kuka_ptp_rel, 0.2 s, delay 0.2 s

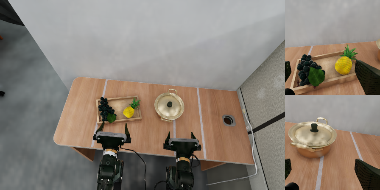R joints -3 5 0 -1 23 -8, 177 -157 122, 93 -1 -38, 4 -99 13, 100. L joints 0 0 -1 6 20 -2, 176 164 159, 97 6 -23, 4 -100 -9, 100. Camera -90 25 931, 50 3 -86, 10 -99 3

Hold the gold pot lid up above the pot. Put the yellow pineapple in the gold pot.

R: PTP_REL {A1 0.64, A2 6.07, A3 -4.46, A4 0.38, A5 1.58, A6 0.16}
L: PTP_REL {A1 -0.92, A2 7.45, A3 -5.11, A4 0.48, A5 3.54, A6 0.81}
